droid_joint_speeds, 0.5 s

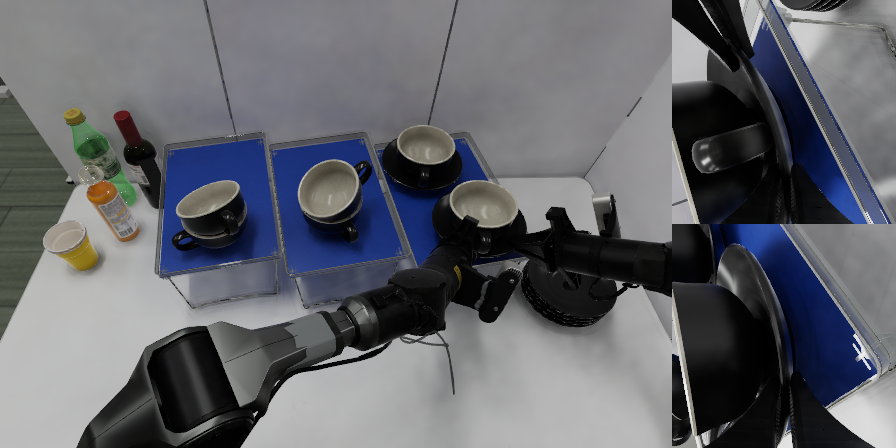R joints -20 99 -55 71 55 -28, 396 -282 174, 57 61 -54, -35 -41 -84, 4. L joints -60 129 -105 59 27 21, 383 -187 171, 70 -46 -55, -45 32 -84, 5. Camera 1 8 732, 61 0 -79, 0 -100 0

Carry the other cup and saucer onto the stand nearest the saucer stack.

[0.00, 0.07, 0.05, 0.09, -0.04, -0.15, 1.00, 0.00, 0.04, 0.06, 0.20, -0.05, -0.20, 1.00]
